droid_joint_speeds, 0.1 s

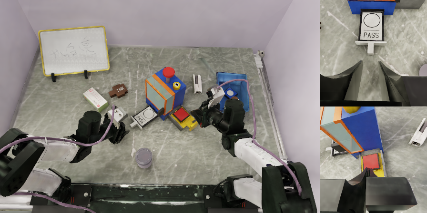R joints 9 66 20 24 -28 2, 304 -174 117, 74 59 -33, 55 -81 -21, 0. L joints -32 80 14 39 15 8, 258 99 51, 61 -68 -42, -74 -67 0, 32. Camera -175 -14 938, 52 -3 -86, 1 -100 4

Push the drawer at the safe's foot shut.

[0.00, 0.00, 0.00, 0.00, 0.00, 0.00, 1.00, 0.00, 0.40, -0.02, 0.44, 0.01, 0.00, 0.65]
